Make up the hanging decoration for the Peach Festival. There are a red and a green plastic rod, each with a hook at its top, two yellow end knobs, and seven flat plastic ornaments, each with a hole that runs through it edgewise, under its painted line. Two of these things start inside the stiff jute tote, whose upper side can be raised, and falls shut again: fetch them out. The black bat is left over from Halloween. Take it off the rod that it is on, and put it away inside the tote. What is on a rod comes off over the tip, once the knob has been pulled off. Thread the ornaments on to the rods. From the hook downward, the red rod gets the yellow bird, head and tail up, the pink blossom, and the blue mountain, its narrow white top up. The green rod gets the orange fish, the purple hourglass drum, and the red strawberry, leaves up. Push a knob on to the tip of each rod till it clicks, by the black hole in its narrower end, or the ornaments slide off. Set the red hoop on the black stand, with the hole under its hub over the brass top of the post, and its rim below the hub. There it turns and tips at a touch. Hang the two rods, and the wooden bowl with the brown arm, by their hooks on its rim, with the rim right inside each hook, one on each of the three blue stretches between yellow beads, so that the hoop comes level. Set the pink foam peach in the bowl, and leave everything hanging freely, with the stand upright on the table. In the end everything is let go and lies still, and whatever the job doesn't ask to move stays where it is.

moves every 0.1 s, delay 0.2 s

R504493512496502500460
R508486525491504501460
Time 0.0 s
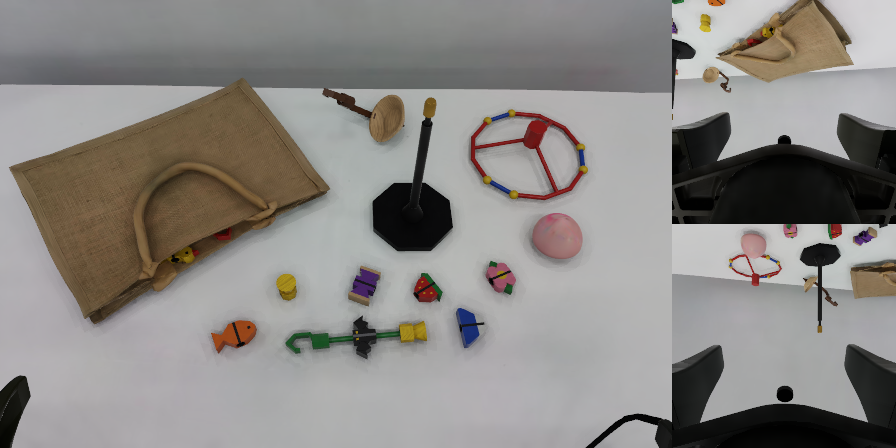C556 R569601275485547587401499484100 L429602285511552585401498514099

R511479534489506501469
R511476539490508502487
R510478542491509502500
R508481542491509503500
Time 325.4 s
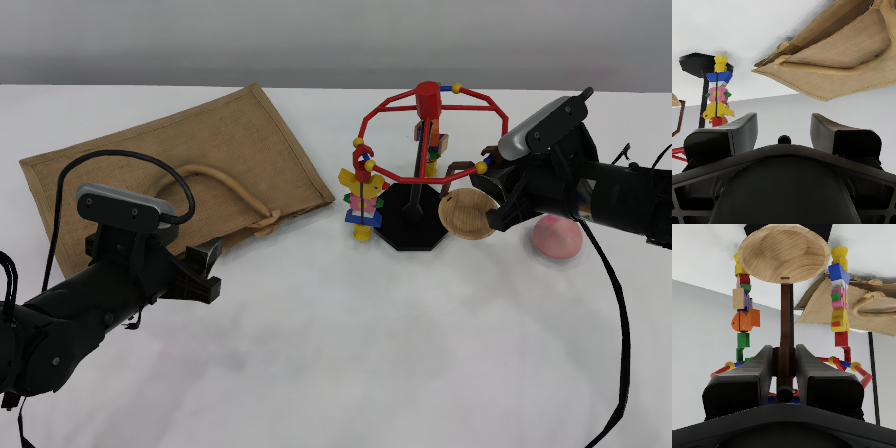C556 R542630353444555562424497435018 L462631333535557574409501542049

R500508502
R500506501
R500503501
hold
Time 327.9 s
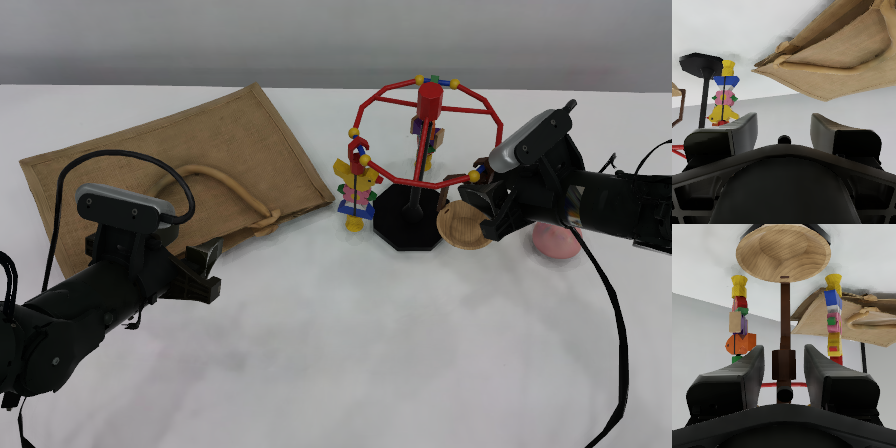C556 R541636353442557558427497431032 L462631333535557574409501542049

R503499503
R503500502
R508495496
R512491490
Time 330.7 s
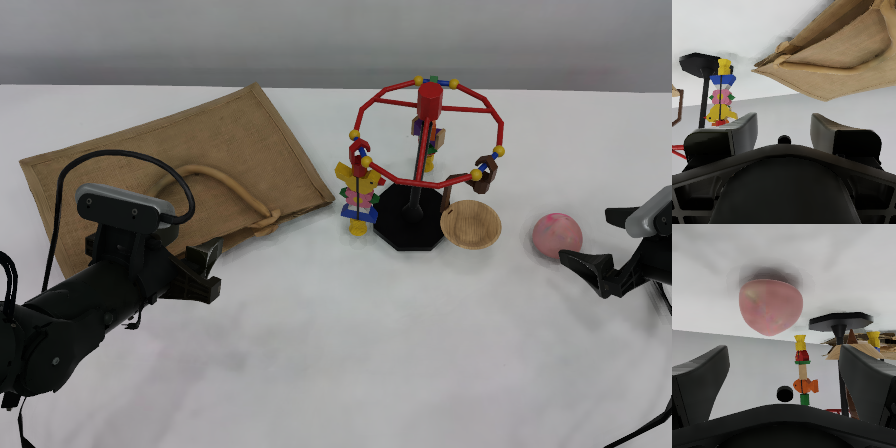C556 R580656346444554563423495436090 L462631333535557574409501542049

R501502499
hold
hold
R498499500
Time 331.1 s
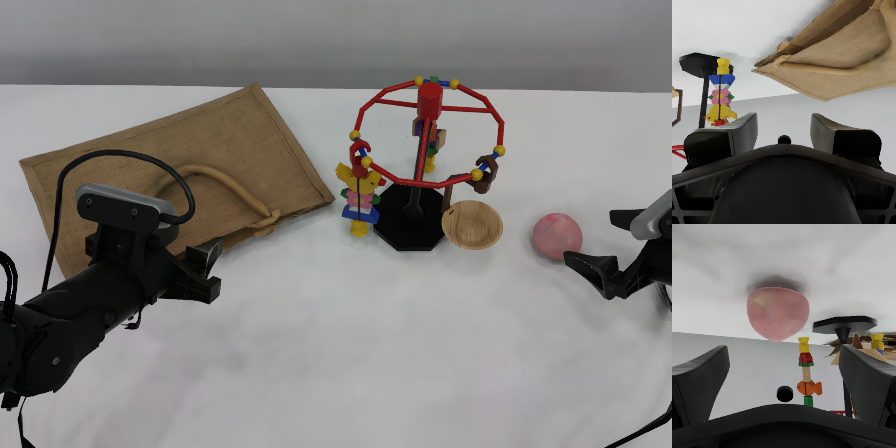C556 R582657346445554563423495437090 L462631333535557574409501542049

R498499500
hold
hold
hold
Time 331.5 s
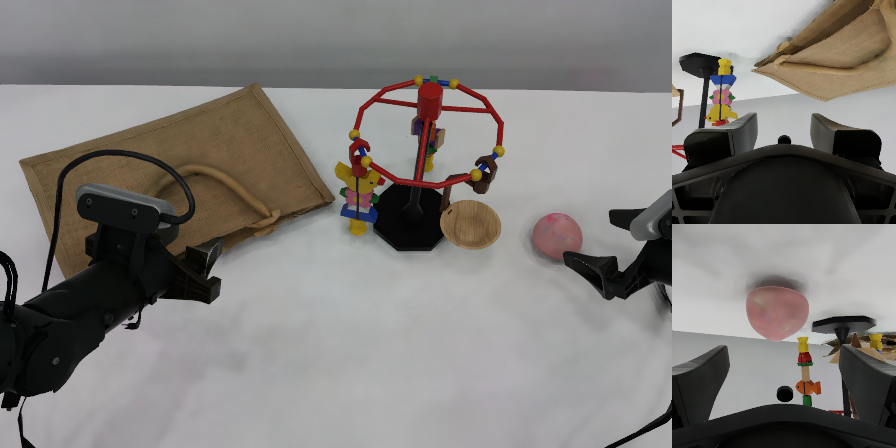C556 R582657346444554563423495436090 L462631333535557574409501542049

hold
hold
R495510505
R491518509
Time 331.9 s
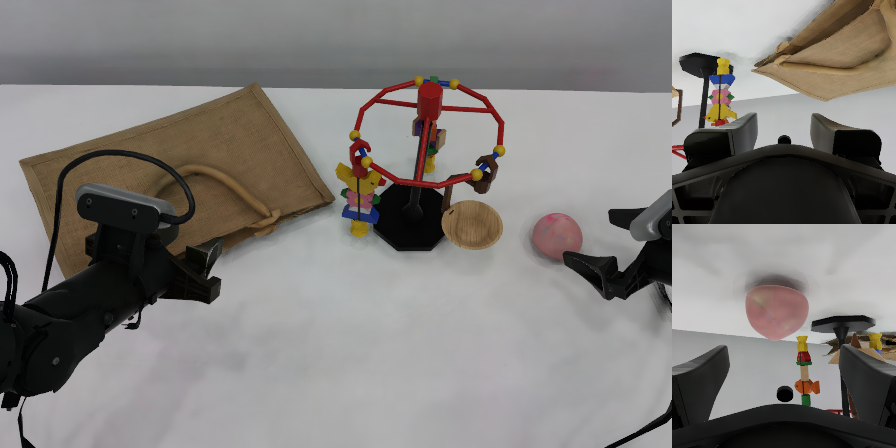C556 R582657346444553563424496436090 L462631333535557574409501542049

R492517509
R492515511
R493513512
R493513512
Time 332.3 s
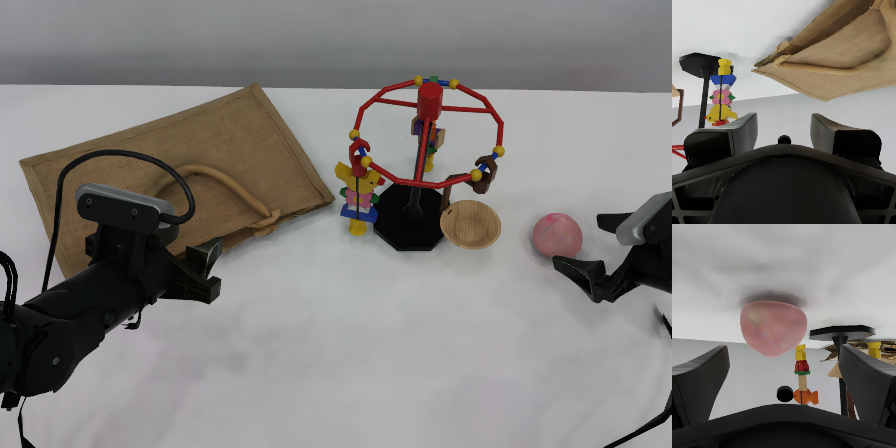C556 R580662347443554562424495435090 L462631333535557574409501542049

R494509509
R495507508
R495505508
R495505508
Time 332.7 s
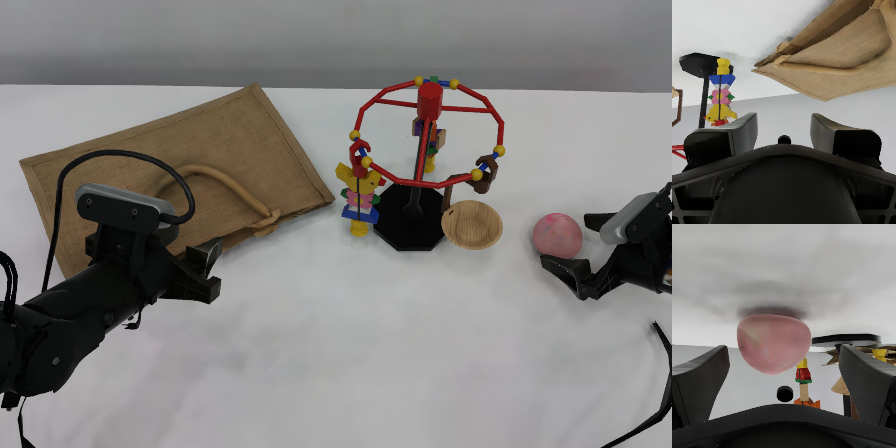C556 R578666350443553562424496435090 L462631333535557574409501542049

R495505508
R495506507
R495506507
R497505505
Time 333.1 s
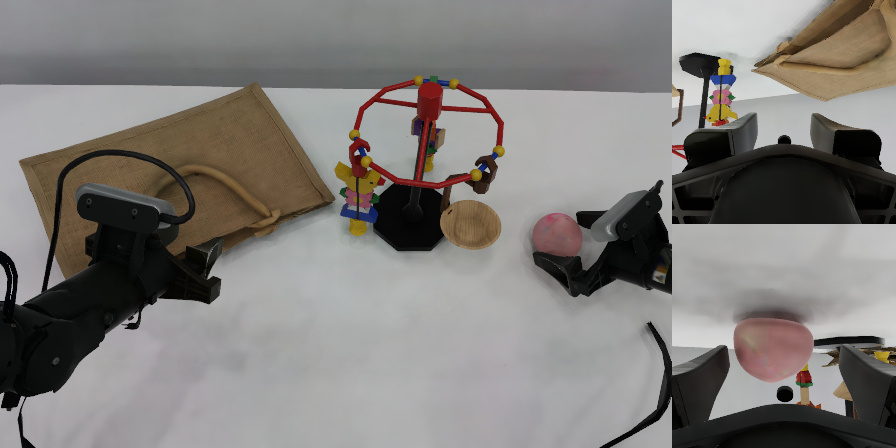C556 R576667352443553563424496435090 L462631333535557574409501542049

R499503504
R500502503
R500502502
R500502502
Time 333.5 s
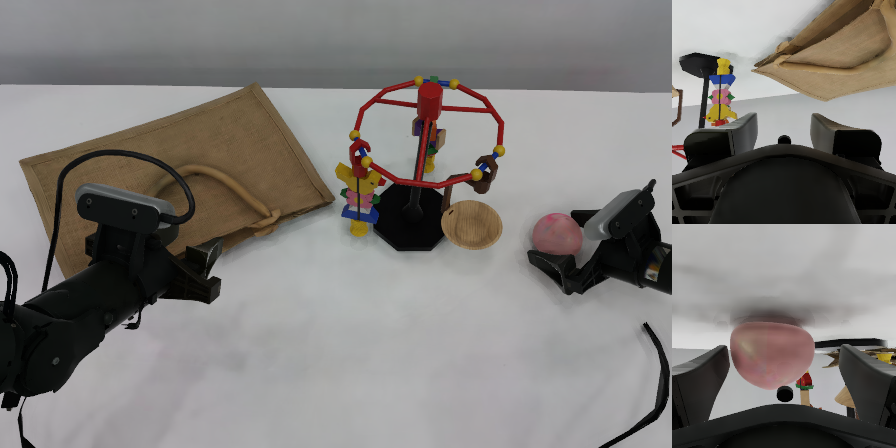C556 R575669353443553563424496435090 L462631333535557574409501542049

R500502501
hold
hold
R500500500500500500495
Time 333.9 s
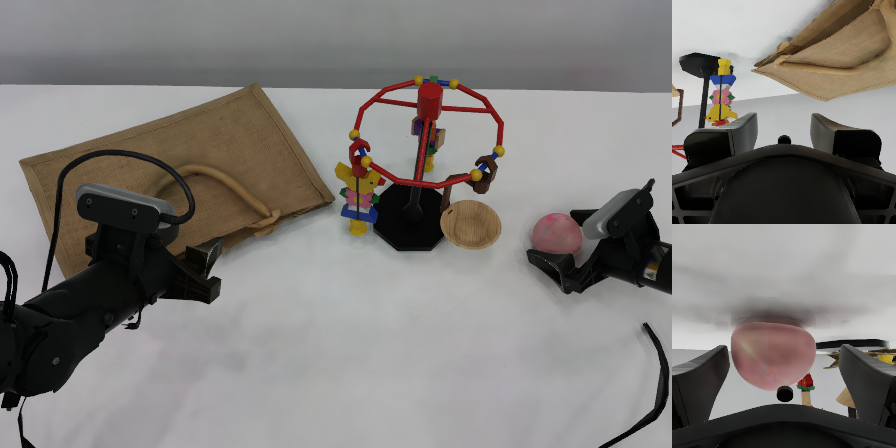C556 R575669354443553563424496435090 L462631333535557574409501542049

R500500500501500500495
R500500500501500500492
R500500500500500500492
R500500499500500501492
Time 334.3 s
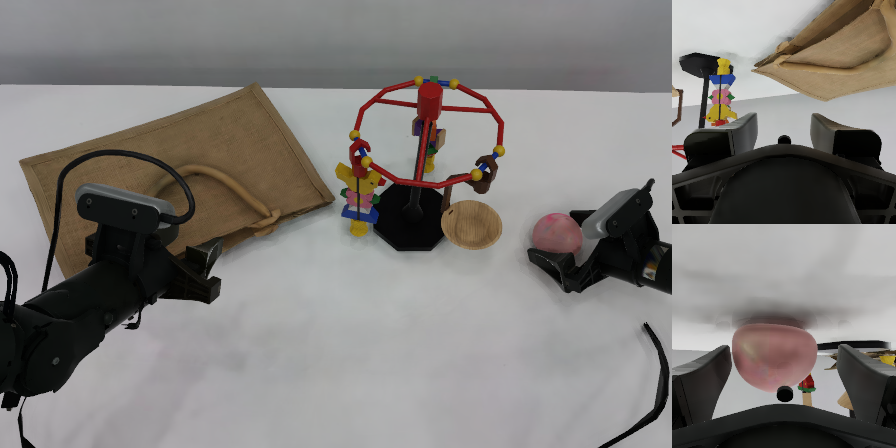C556 R575669354444554563424496435085 L462631333535557574409501542049

R500499499500500501492
R500499500500500501492
R499499500500500501492
R499499500500500501492
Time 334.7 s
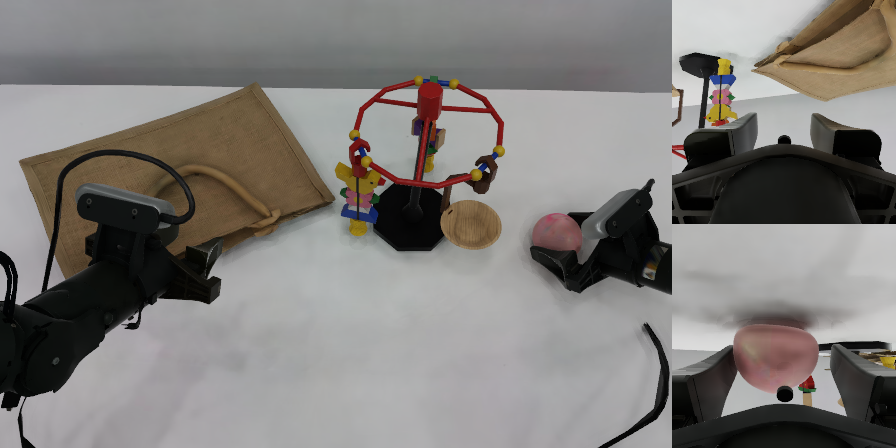C556 R575669354444554563424497436074 L462631333535557574409501542049

R500499500500500500492
R500500500500500500492
R500500500500500500492
R500500500500500500492
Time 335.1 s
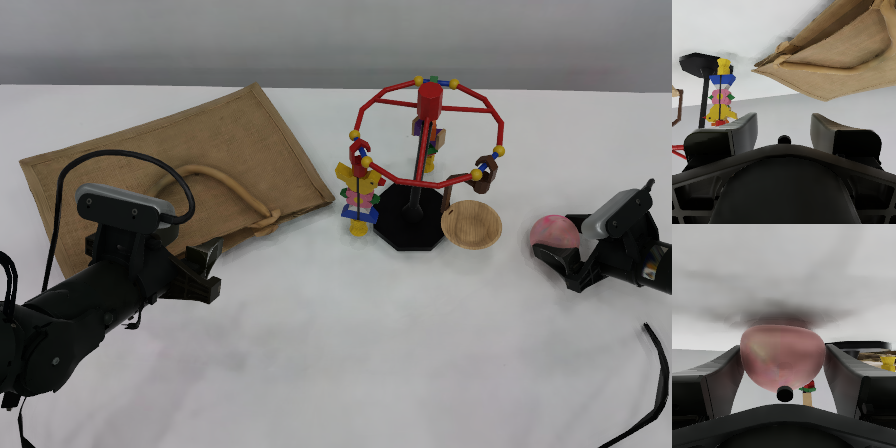C556 R575669354444553563424496435064 L462631333535557574409501542049

R500500499500500500492
R500500500500500500492
R499500500500500500492
R500500500500500500495
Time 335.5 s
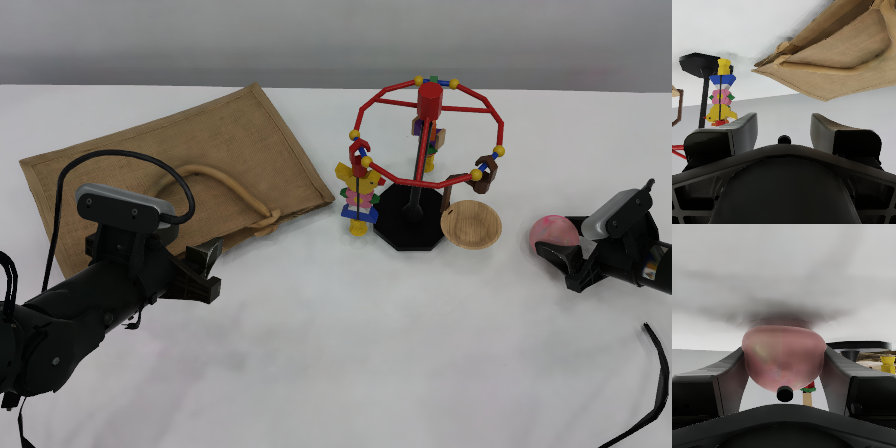C556 R575669354444553563424496435054 L462631333535557574409501542049

R499485498500500500495
R498471497500501500506
R491459488
R483455479500501500500
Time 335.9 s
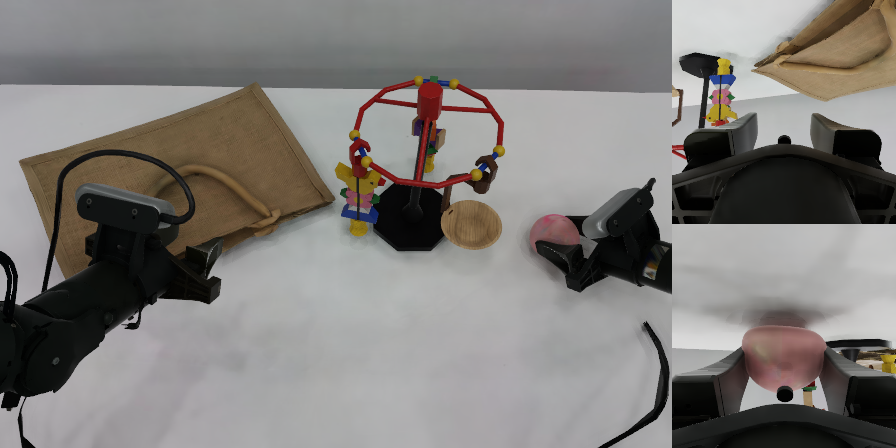C556 R575667354444553564423496436053 L462631333535557574409501542049

R474460468499499499500
R469464462500497498500
R472475468500496498500
R479485478499497499500
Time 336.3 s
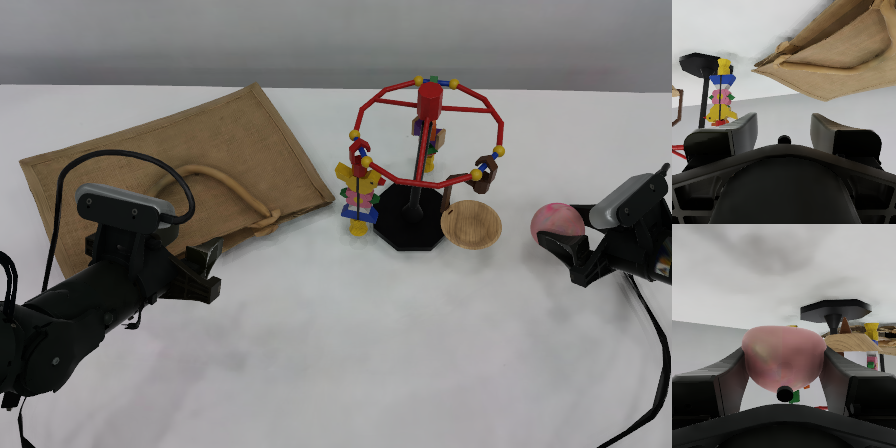C556 R569653347444552564424497436054 L462631333535557574409501542049

R486491487499498499500
R489494490499499500500
R491495491499499499500
R492496492499499499500
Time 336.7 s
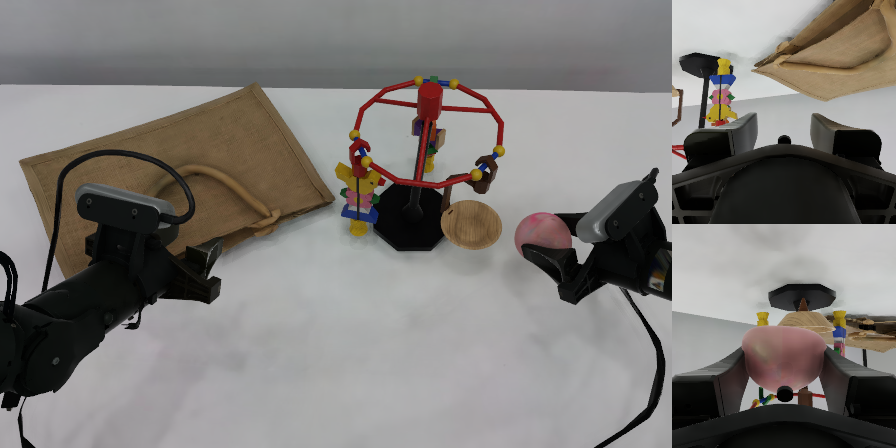C556 R562647341441552561427497432054 L462631333535557574409501542049

R494496494499499500500
R494497494
R494497494499499499500
R493497493
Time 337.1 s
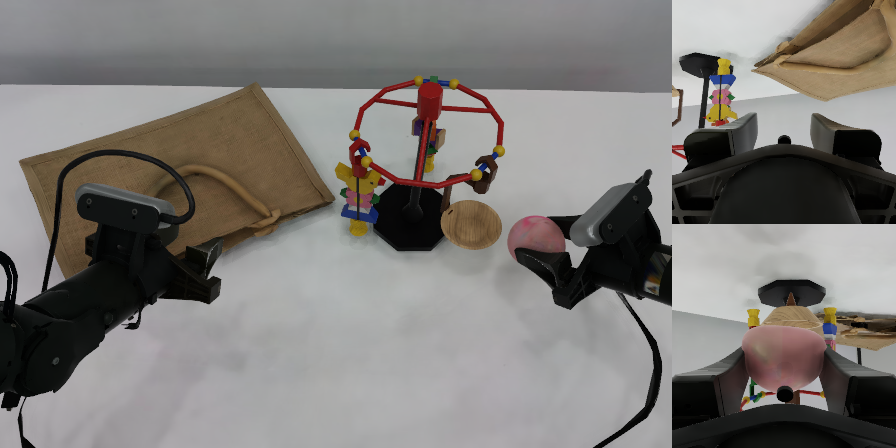C556 R559646339440552560428496431054 L462631333535557574409501542049

R496498495
R499499497
hold
hold
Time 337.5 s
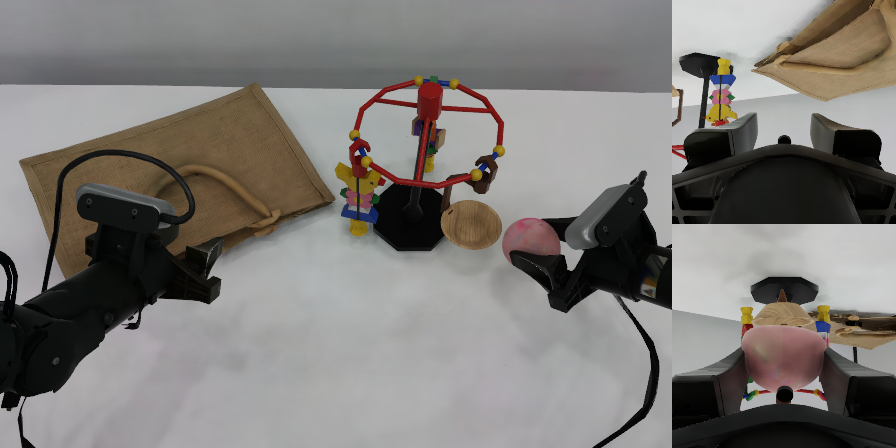C556 R557645337439552559429496430054 L462631333535557574409501542049

hold
hold
hold
hold
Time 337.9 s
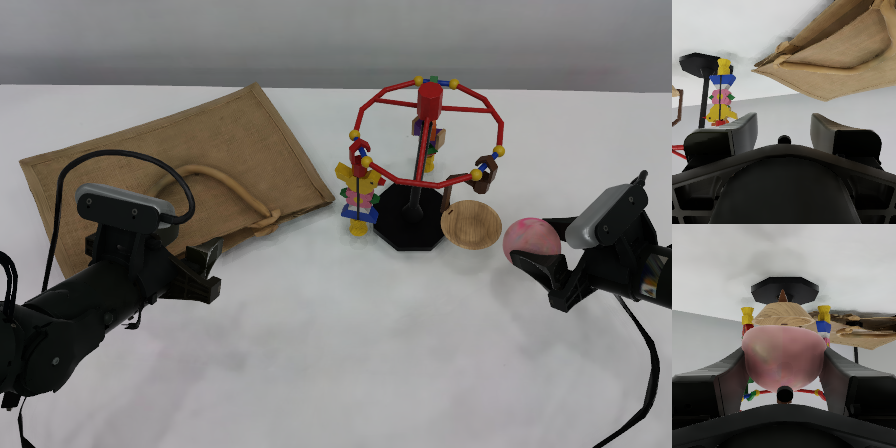C556 R557644337439553559428496430054 L462631333535557574409501542049

hold
hold
hold
hold
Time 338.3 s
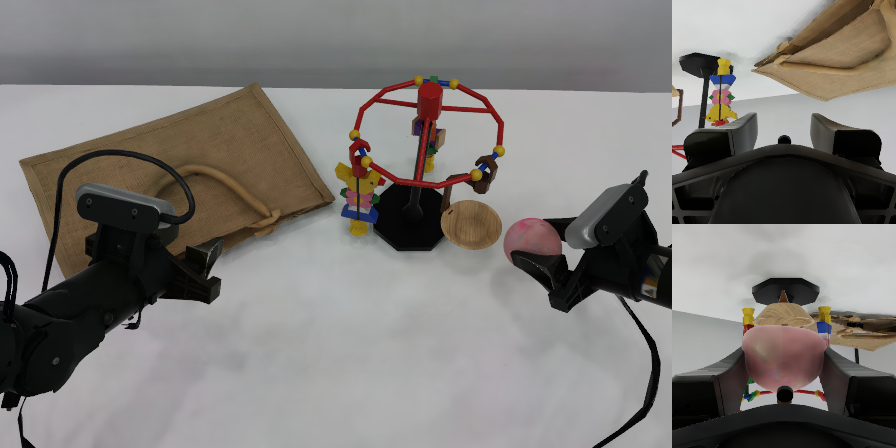C556 R557644337440553559428497430054 L462631333535557574409501542049

R492502507
R485504515
R480505521501500501500
R481505527
R483505526
R484505525
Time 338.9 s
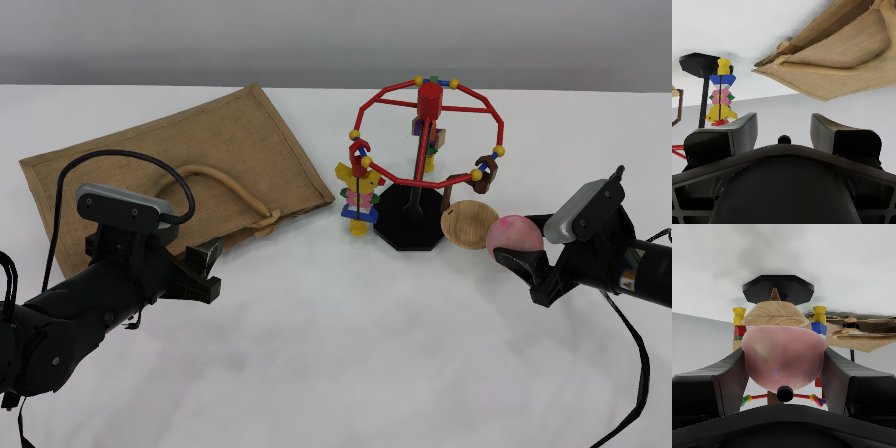C556 R553645339439554558430496429054 L462631333535557574409501542049

R486506522
R488506521
R491508518
R492509516
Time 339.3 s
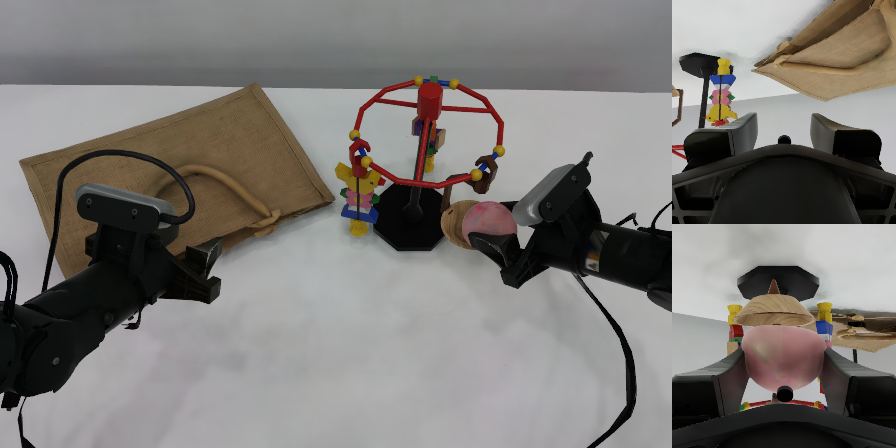C556 R546647346438553558429496429053 L462631333535557574409501542049

R494510514
R495510513
R498506511
R500503508
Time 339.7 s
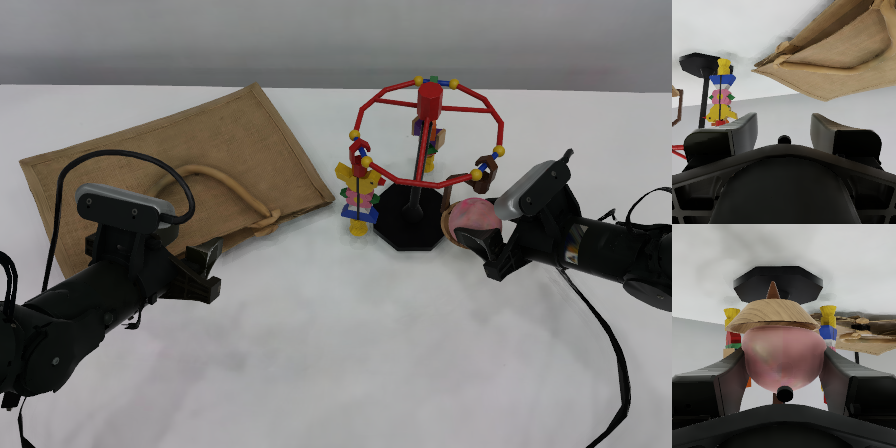C556 R543650349439554558429495430053 L462631333535557574409501542049

R501501507502500500530
R501500507502500500530
R501500506501500500519
R501500506
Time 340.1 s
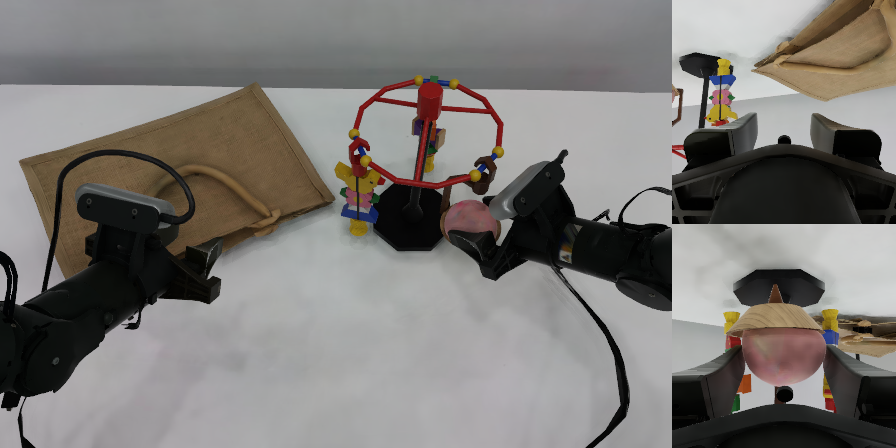C556 R542652350439554558429495430072 L462631333535557574409501542049

R501500504
R500501502
hold
R506495494
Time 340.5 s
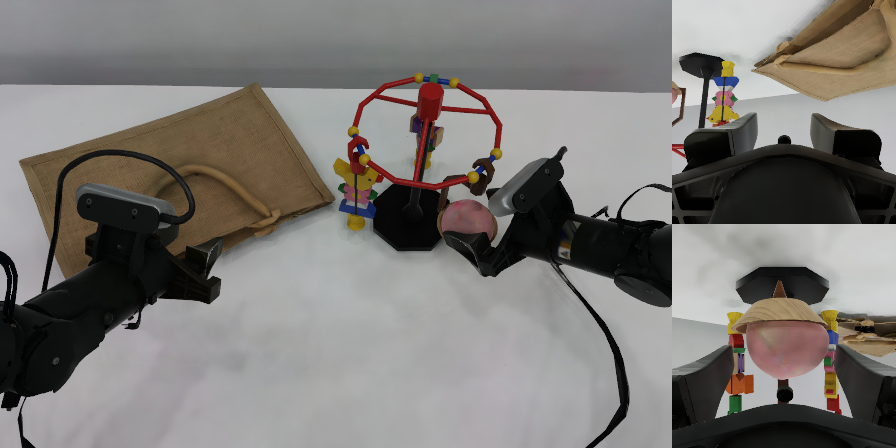C556 R542652351439553558429496430082 L462631333535557574409501542049

R513490489
R512490489
R513489487
R511489486
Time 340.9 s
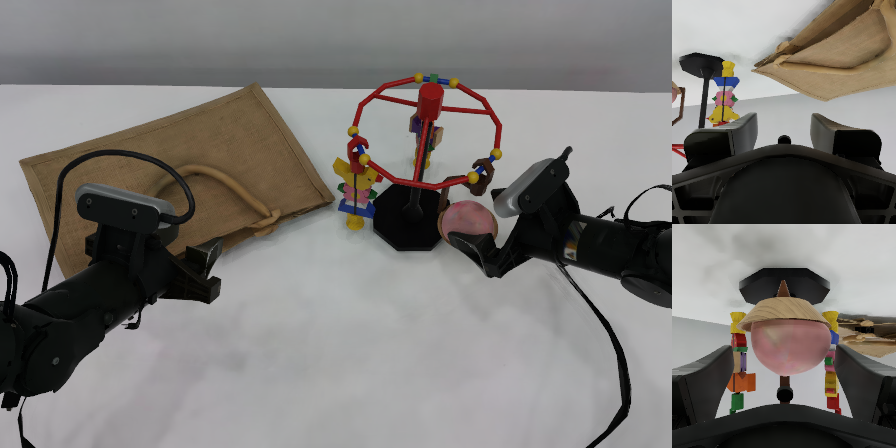C556 R544651351439554558429497429082 L462631333535557574409501542049

R512488485
R508491488
R510489486
R514487483
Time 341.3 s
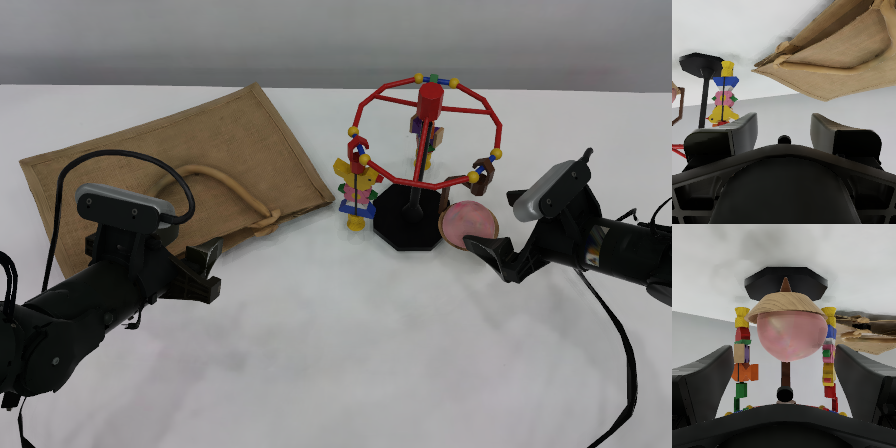C556 R548648347439553559430497429082 L462631333535557574409501542049

R512489486
R506494490
R501497494
R500498495
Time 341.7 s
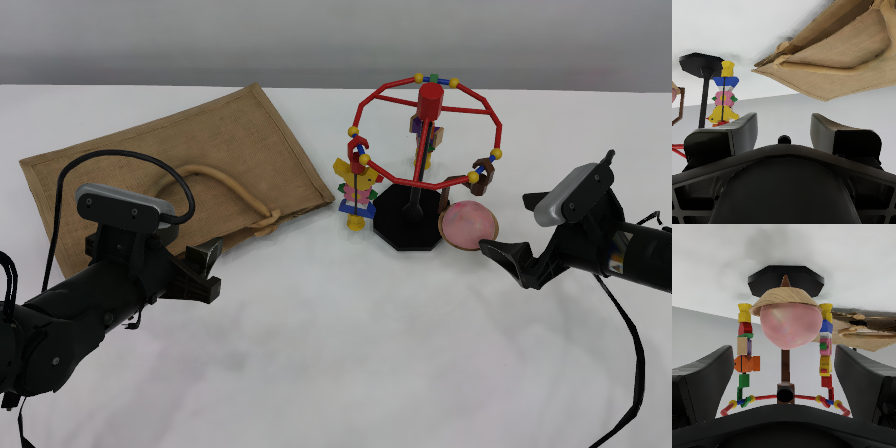C556 R551645344439553559430497429082 L462631333535557574409501542049

R501498496
R501498496
R501498497
R500499498
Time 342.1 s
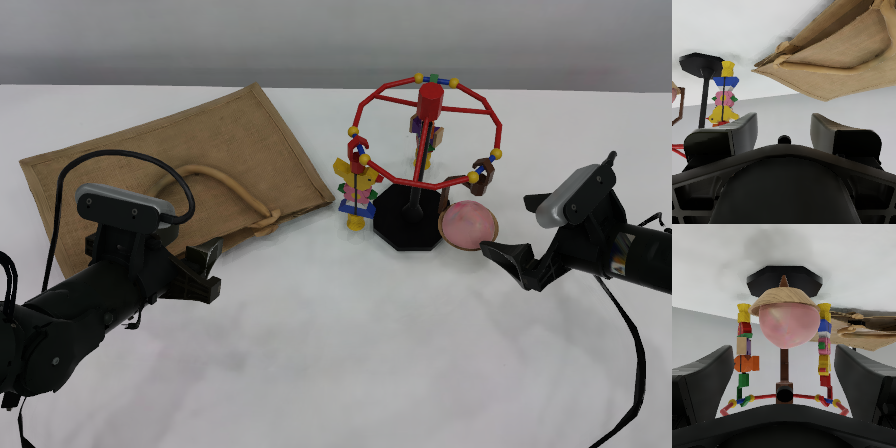C556 R551644343439553559430497429082 L462631333535557574409501542049

hold
hold
hold
hold
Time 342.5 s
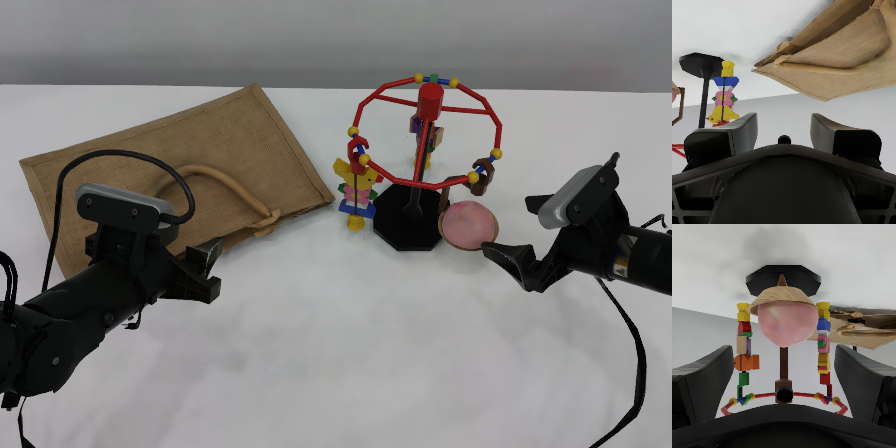C556 R551644343439553559429496429082 L462631333535557574409501542049

R506491494500501500516 L500500500500500500540
R511483489500500500516 L500500500500500500540
R514481487500500500509 L500500500500500500535
R509488490 L500500500500500500516
R507491492 L500500500500500500505
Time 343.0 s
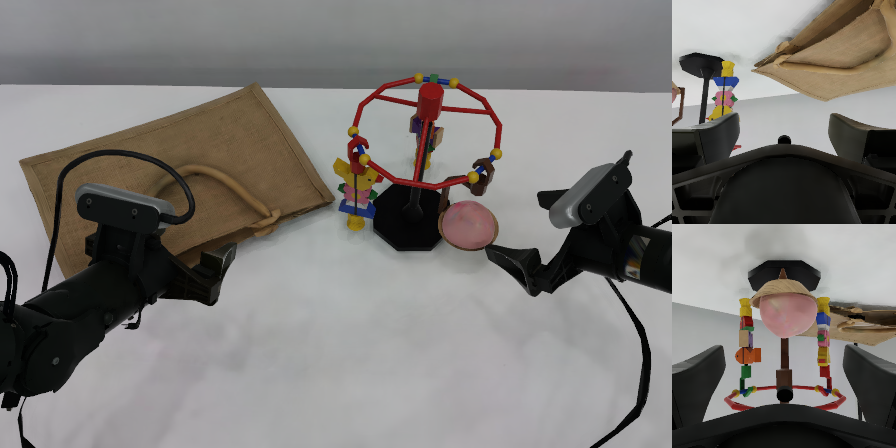C556 R553641341439552559429496430097 L462631333535557574409501542083

R506491493
R507491493
R506492494
R505493495
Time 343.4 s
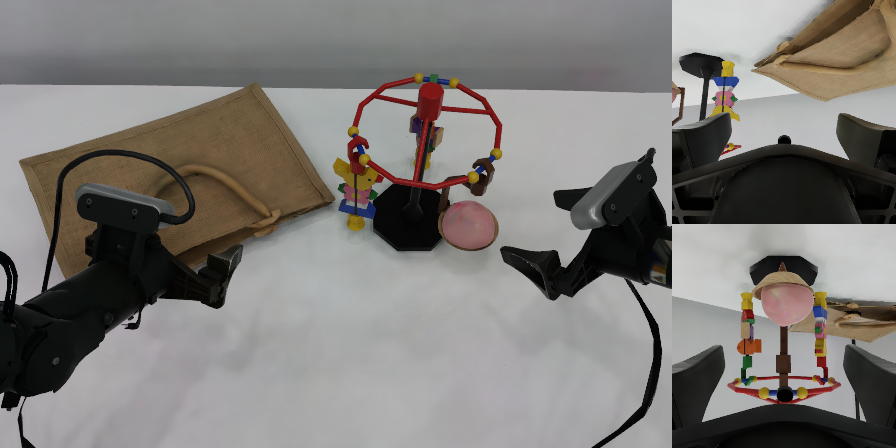C556 R556636338439552559429497429098 L462631333535557574409501542098

R505494495
R505494495
R505494495
R503496497
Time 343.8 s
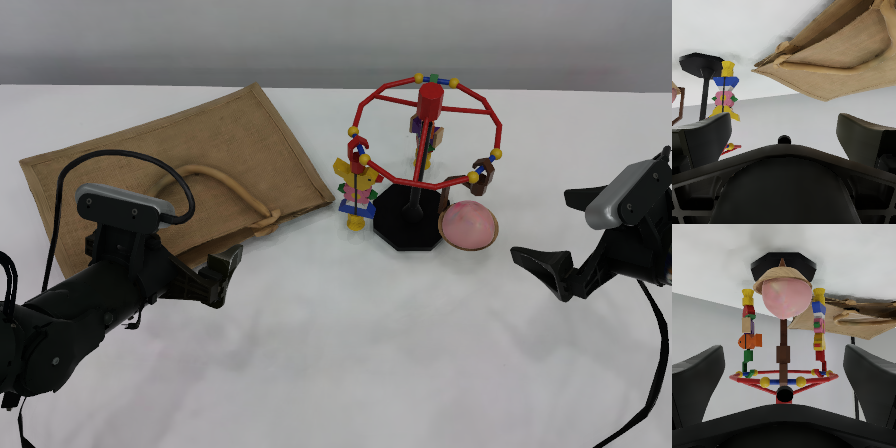C556 R558634336439552559429497429098 L462631333535557574409501542098

R502498499
hold
hold
hold
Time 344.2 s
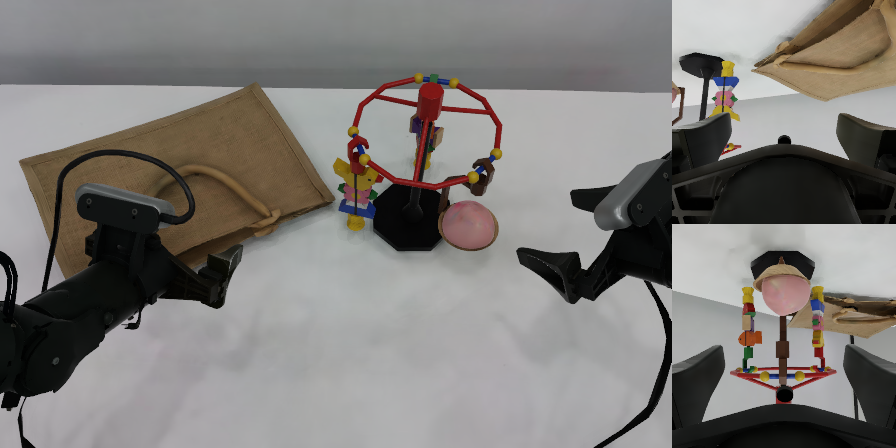C556 R559632335438552559429496429098 L462631333535557574409501542098

hold
hold
hold
hold
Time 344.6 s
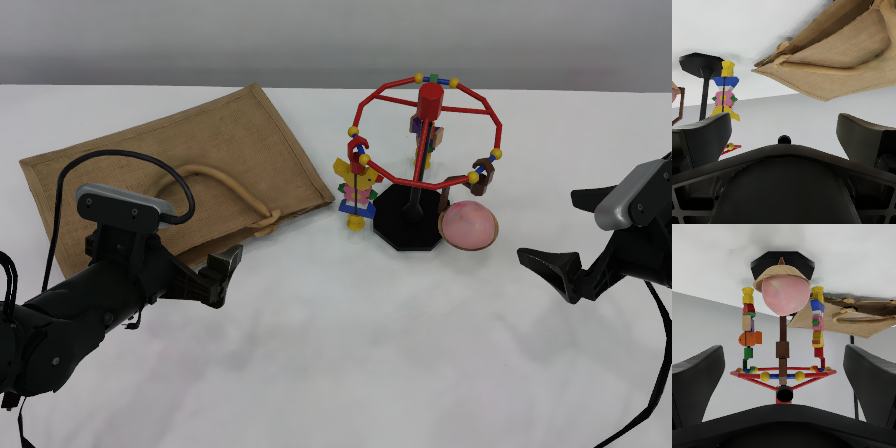C556 R559632335438552559429496429098 L462631333535557574409501542098

hold
hold
hold
hold
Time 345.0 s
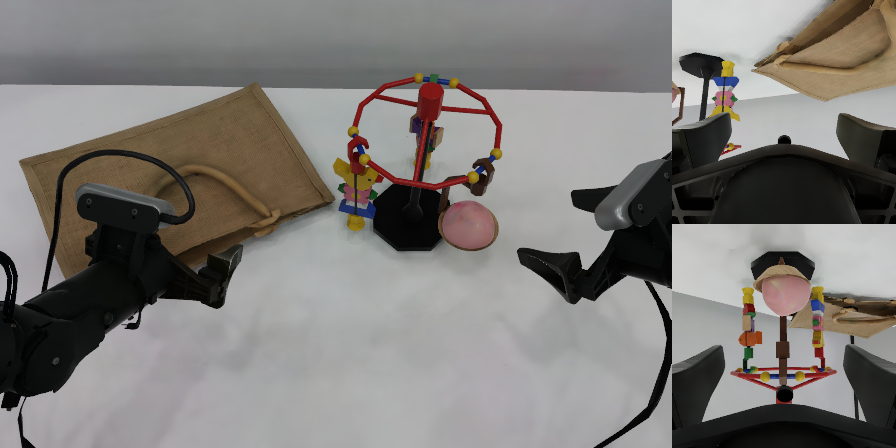C556 R559632335438552559429496429098 L462631333535557574409501542098

hold
hold
hold
hold
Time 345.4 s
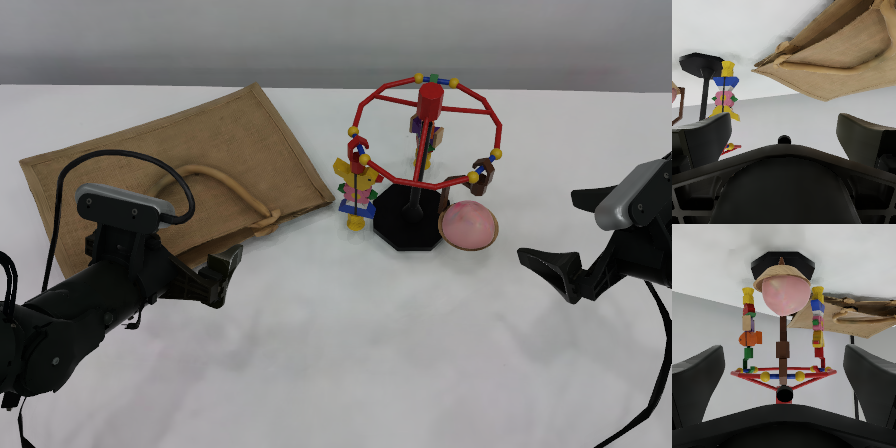C556 R559632335438552559429496429098 L462631333535557574409501542098

done
